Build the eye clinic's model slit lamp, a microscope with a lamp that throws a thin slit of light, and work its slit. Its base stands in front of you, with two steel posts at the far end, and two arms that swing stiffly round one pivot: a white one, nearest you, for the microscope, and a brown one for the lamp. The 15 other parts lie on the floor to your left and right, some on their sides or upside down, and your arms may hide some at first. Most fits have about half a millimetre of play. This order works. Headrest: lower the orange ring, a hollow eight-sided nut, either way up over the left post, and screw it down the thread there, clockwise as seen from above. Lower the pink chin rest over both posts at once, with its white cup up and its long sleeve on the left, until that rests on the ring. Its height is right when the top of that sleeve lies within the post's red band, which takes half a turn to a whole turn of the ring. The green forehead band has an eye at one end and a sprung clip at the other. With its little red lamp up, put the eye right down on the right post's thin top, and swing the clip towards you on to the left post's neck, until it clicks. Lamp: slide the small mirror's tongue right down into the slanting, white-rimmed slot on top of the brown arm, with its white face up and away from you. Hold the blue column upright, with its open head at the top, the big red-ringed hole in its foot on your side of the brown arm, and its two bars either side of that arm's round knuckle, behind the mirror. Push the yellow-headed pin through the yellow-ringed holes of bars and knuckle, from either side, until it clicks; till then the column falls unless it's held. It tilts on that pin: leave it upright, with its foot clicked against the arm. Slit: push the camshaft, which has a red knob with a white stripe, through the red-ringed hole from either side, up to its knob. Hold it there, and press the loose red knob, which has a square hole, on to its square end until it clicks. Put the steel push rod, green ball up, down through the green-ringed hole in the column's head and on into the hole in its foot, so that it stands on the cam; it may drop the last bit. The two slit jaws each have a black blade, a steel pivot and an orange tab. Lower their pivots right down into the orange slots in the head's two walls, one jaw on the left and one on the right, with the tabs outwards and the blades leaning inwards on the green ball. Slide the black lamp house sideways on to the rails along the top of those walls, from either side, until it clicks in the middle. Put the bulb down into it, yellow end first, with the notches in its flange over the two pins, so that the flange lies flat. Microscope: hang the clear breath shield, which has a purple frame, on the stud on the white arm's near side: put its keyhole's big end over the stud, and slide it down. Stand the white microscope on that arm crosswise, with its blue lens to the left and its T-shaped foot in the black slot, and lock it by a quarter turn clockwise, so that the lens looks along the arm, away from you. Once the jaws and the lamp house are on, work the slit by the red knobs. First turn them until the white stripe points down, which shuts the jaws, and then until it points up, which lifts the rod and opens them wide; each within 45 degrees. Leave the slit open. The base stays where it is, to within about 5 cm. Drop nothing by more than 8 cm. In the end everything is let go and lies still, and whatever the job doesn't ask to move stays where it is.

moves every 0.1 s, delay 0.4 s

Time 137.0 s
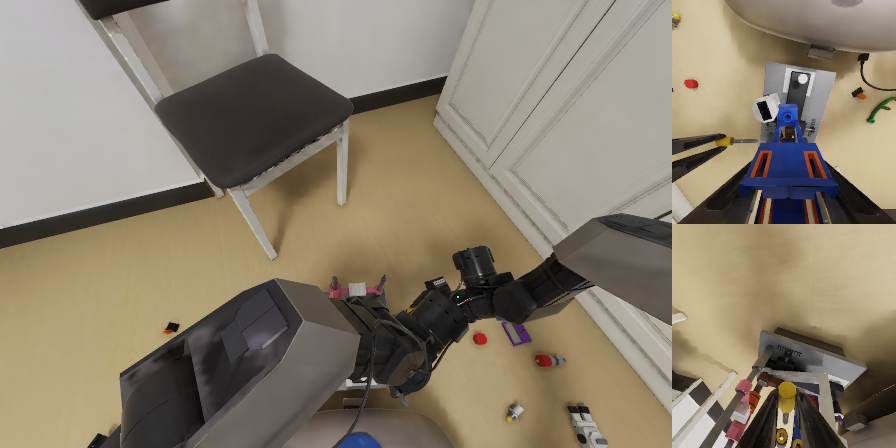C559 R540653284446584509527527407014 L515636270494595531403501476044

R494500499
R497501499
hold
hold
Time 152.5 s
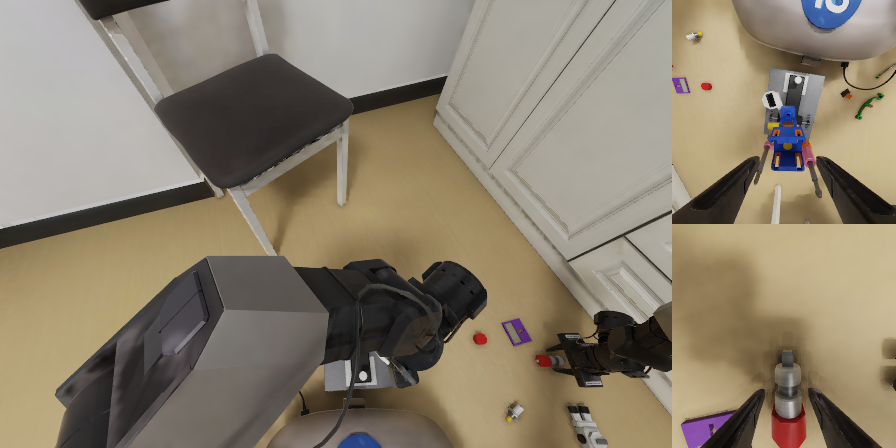C559 R647703261493600501502501400042 L515621272495597525403501477055

R498500501500500500467
R498500501500500500481
R498500501500500500486
R498500501500500500486
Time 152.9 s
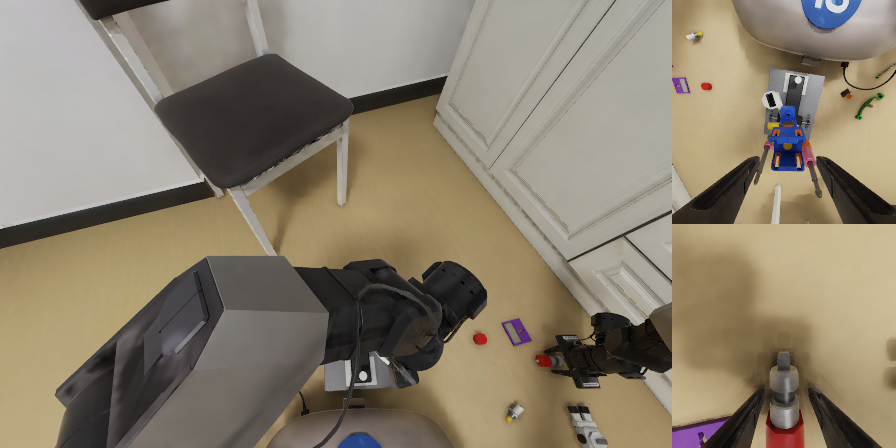C559 R647704260493600501502501400035 L515621272495597525403501477055

R498500500499500500486
R500493502501499500490
R502485505
R502474503
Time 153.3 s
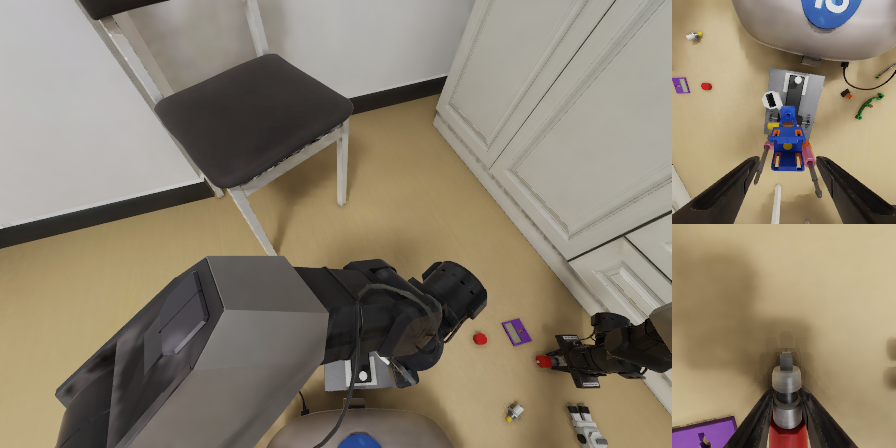C559 R647704260493600501502501400024 L515621272495597525403501477055

R504466503501500499490
R504475503
R506486505
R506495504
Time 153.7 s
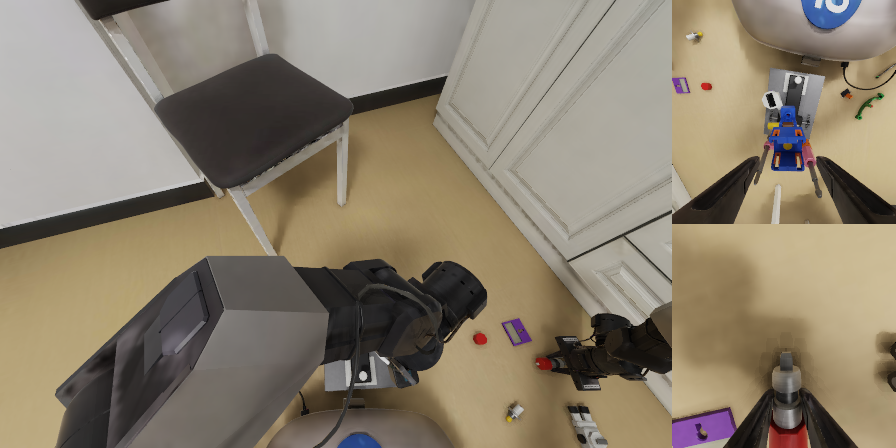C559 R646702259492600499502499400024 L515621272495597525403501477055

R504497501
R504498500
R504498501
R504498501
